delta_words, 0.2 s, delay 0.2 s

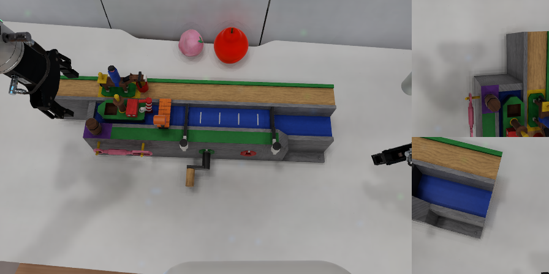R 329 601 209, -6 98 20, 96 0 28, 39. L -222 500 281, 19 97 14, 4 -15 99, 61. Camera 771, 0 93 38, 100 0 0

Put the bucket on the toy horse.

done
